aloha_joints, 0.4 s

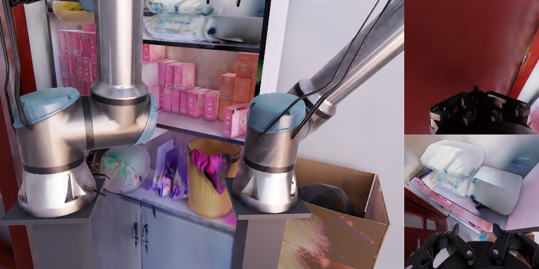R joints -43 -53 -109 -85 68 -136, 377 -163 450, 52 1 -85, -2 -100 -3, 88. L joints -70 -80 -120 -25 142 -218, 422 470 415, 14 89 -44, 99 -15 0, 0. Camera -564 -3 373, 93 -12 -35, -11 -99 5
[-1.217, -1.390, -2.100, -0.439, 2.477, -3.803, 0.00, -0.744, -0.918, -1.904, -1.485, 1.191, -2.368, 1.00]

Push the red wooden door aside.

[-1.163, -1.411, -2.101, -0.375, 2.475, -3.763, 0.00, -0.744, -0.918, -1.904, -1.485, 1.191, -2.368, 1.00]
